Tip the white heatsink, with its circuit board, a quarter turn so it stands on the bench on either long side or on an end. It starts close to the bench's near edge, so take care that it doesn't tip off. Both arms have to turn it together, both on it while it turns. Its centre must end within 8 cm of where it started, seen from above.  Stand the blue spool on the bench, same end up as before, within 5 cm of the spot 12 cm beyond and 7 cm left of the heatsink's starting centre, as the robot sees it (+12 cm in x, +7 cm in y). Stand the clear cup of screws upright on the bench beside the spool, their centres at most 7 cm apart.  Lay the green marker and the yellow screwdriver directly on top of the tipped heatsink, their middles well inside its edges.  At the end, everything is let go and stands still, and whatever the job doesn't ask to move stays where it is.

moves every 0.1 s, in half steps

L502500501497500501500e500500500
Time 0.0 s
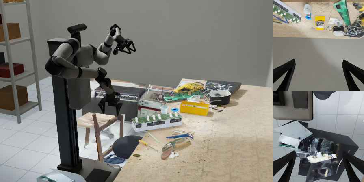C521 R461692659499600504595502468089e395605621 L495617755572563470536502593089e433639822

L506498501495496502500e501502498
L513498501488492507500e503504499
L522498504481486511500e504508497
L531494506474484512500e506512496
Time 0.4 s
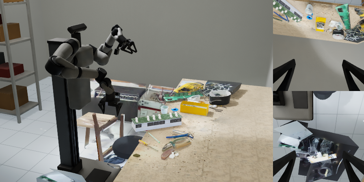C521 R461692659499600504595502468089e395605621 L499618755569565469530514594089e433640822

L539494507469480514500e507516494
L544494510463478518500e508518493
L548494511459476521500e511520492
L554496512456472523500e511522490
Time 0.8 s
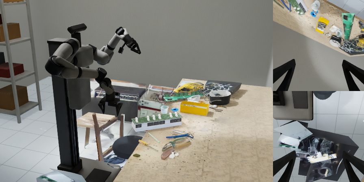C521 R461692659499600504595502468089e395605621 L508618757565566463510541590089e435644820

L560500513455470525500e514524489
L565506513451470528500e516526485
L567510514449470529500e517528483
L569516513451468530500e517530482
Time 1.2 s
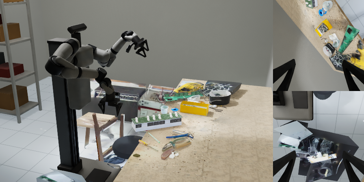C521 R461692659499600504595502468089e395605621 L521622759559566453479568570089e438650818

L573524510450466532500e521530479
L573532505451466534500e522530477
L571540500452468537500e524530473
L567546494454468536500e524528472
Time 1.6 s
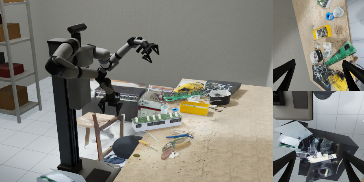C521 R461692659499600504595502468089e395605621 L536632759552564444445576536089e442656813

L564550486456468537500e525528470
L557556478460470539500e527526466
L550562468464470538500e528526464
L543562460467472537500e526522464
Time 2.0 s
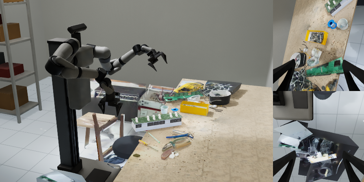C521 R461692659499600504595502468089e395605621 L547646753546563437420560502089e447661806

L534564452471474537500e526520464
L525562448477476535500e527518462
L515558441479480535500e527516462
L508552440483482532500e524512463
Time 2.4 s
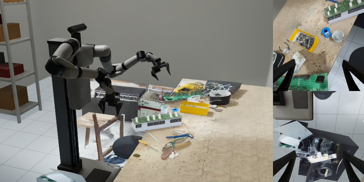C521 R461692659499600504595502468089e395605621 L550660743538564434409537483089e452665800

L504548440487482532500e524510463
L495544440491484529500e523508465
L491536443493486525500e520506467
L489530448496488522500e518504471
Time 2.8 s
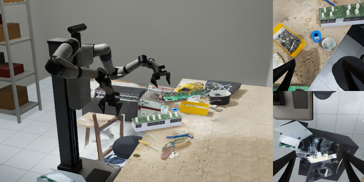C521 R461692659499600504595502468089e395605621 L547672729529568433405511470089e456667792

L488524455498490519500e516502475
L489518462498492514500e513502477
L491514472499494511500e510500483
L494508480501494507500e509500486
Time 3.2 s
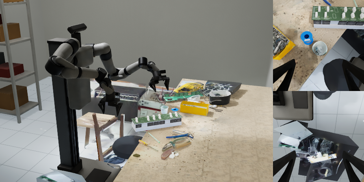C521 R461692659499600504595502468089e395605621 L544677721524570433406501467089e458667788

L499500488e506500492
L504496497e504498497
L504496502
L504496502
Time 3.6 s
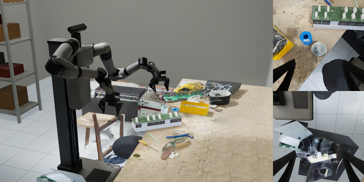C521 R461692659499600504595502468089e395605621 L544678720524571434406500466089e459667787

L504496502
L504496502
L504496502
L502496501
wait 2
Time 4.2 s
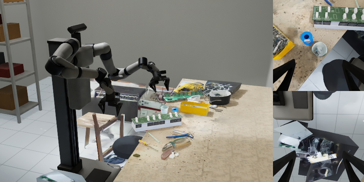C521 R461692659499600504595502468089e395605621 L544677720525571434406500465089e459667787

hold
R504500502e500502500
R516498503502502496500e505508498
R532494506506506492500e508516497
R549492510510510489500e513526495
R557494511511514485500e516536494
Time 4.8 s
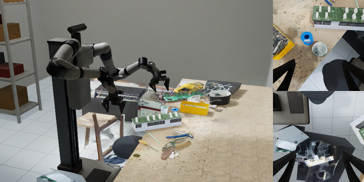C521 R468690659504600507594498465089e396607620 L545677720525571434406500465089e459667787

R566492511514516484500e518544495
R570488511517520483500e518550495
R574484506518524480500e515556496
R574484502520526481500e512562499
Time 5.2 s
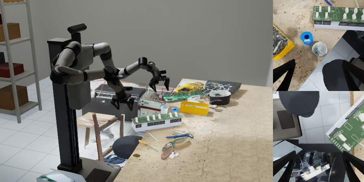C521 R486685661523596517586488450089e400618619 L545677720525571434406500465089e459667787

R570484493522528482500e511566501
R567482485524532482500e505570504
R558484476524534482500e501570507
R548486468523536484500e495570511
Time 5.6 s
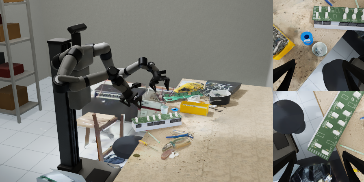C521 R500679656542588524570485430089e401631620 L545677720525571434406500465089e459667787

R537490458524536487500e491570514
R527492451523536489500e488566516
R515498445522536491500e483562517
R506504445519534493500e483556518
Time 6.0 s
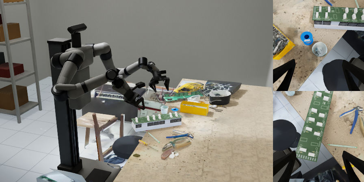C521 R506675646556580524551490415089e398642622 L545677720525571434406500465089e459667787

R500508445516530494500e483550518
R494508451515526496500e483542518
R489508457512524497500e484534515
R488510470509518500500e488524512
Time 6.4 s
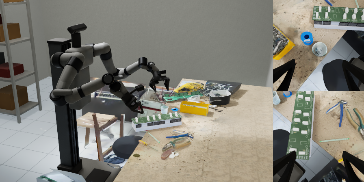C521 R506675635563575519533496406089e395650625 L545677720525571434406500465089e459667787

R492508483506510501500e492514507
R496506494e498508504
R497502496
R499502497
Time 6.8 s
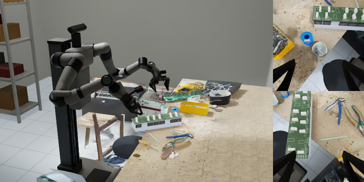C521 R505676633564574519529499404089e394652626 L545677720525571434406500465089e459667787

hold
hold
R502506496502506501460
R504508495504510502460
R511512494506520501460
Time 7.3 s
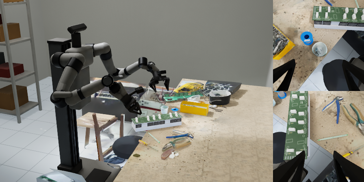C521 R505676633564575517526500403054e395653627 L545677720525571434406500465089e459667787

R516516494510526502472
R521518497513530501487e538542538
R522518495513532501500e540540541
R516510499508520502500
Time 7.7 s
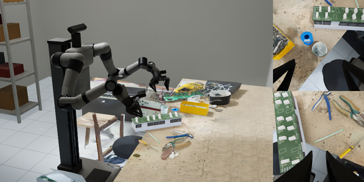C521 R508681630566575507504506400026e402662634 L545677720525571434406500465089e459667787

R517510501509518500500
R519514493508526502500
R516512499508520502500
R515512501508520502500
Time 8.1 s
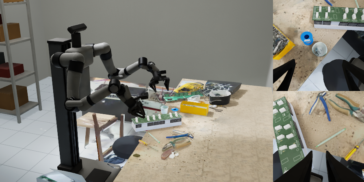C521 R512683630566575502489513401026e410669644 L545677720525571434406500465089e459667787

R515518487507530503500
R513516495508522502500
R513516500509520500500
R512518488507526503500e546518570
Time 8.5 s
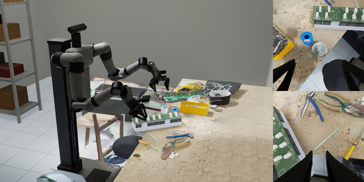C521 R514686627564576493471516406026e417673654 L545677720525571434406500465089e459667787

R512518497507522503500e543514569
R516512508509518500500
R512514497508520502500
R511518492508522502500
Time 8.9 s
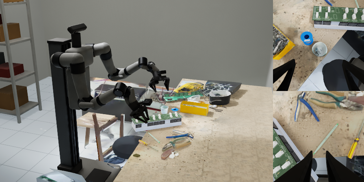C521 R517689627561578489458521412026e425675666 L545677720525571434406500465089e459667787

R508510497504514500500
R509508495503514499500e526498543
R507512490504518500500e531494548
R511510501507516499500
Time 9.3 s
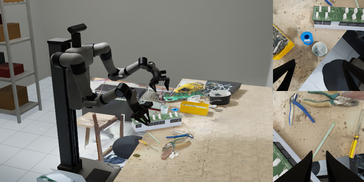C521 R518692626560579485449523417026e430674674 L545677720525571434406500465089e459667787

R509506500504514500500
R507508494502514501500
R506506492503512499500
R505508494503510499500
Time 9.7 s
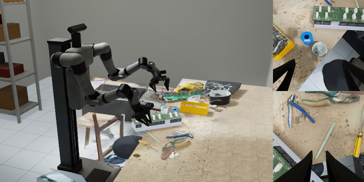C521 R519693626558580484443526422026e433673678 L545677720525571434406500465089e459667787

R504508491502510501500e521488530
R505506494502510501500e525486536
R508504502503510499500
R510506502503508499500
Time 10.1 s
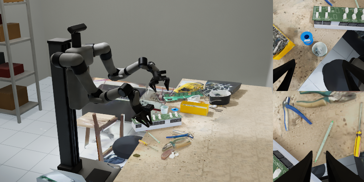C521 R520695626556580481437526427026e437670684 L545677720525571434406500465089e459667787

R506508496503508499500
R502508492500508500500
R503504493500508500500
R504508495500508500500e517486521
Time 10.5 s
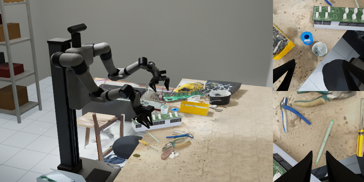C521 R521697626555581480435528430026e439669686 L545677720525571434406500465089e459667787

R501506494e513488519
R506498501
hold
hold
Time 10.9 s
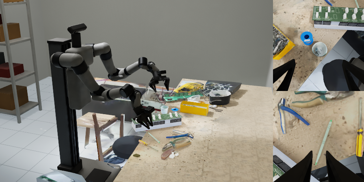C521 R521697625554581479433527431026e440668688 L545677720525571434406500465089e459667787

hold
R505506494497504501500
R510512489496510503500
R511518490497512507500
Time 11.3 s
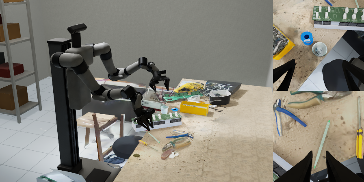C521 R522700624552582475429525434026e442666689 L545677720525571434406500465089e459667787

R513514491495512506500
R515510492494510504500
R511512492496510505500
R506512492496510505500e520474514
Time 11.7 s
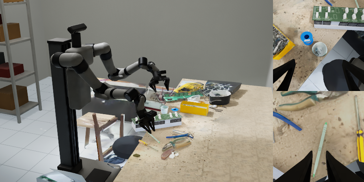C521 R523704621547583468423520439026e445663691 L545677720525571434406500465089e459667787

R507508494496506503500e517478515
R511506501500504500500
R510506498
R506506496497502501500
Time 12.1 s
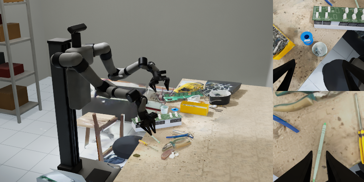C521 R524706621545583467422519441026e447660693 L545677720525571434406500465089e459667787

R503506495
R502506496497504501500
R501506494
R504506497499504502500
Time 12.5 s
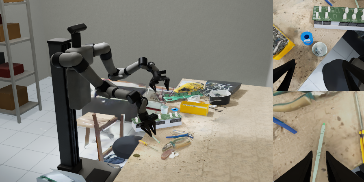C521 R525708621544583465421518442026e447660693 L545677720525571434406500465089e459667787

R504502497
R503500499
R504502497
R501506498
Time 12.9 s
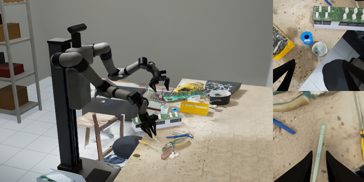C521 R525709621543583465420518443026e448659693 L545677720525571434406500465089e459667787

R501508498
R502506496
R499508497
R499506497
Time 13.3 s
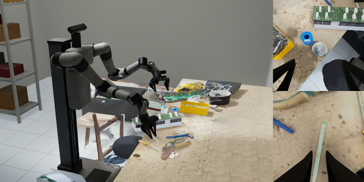C521 R525711621543583465420517443026e448659693 L545677720525571434406500465089e459667787

R501502498498500499474
R501500498499500502474
R499500497499500502489e504494502
R498502499500500500495
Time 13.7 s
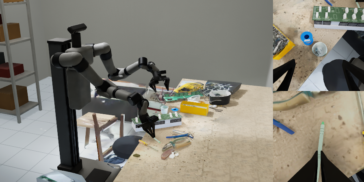C521 R525711620543583464420517442005e448659693 L545677720525571434406500465089e459667787

R499502497500502500495
R502502501500500500495
hold
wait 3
R499492497
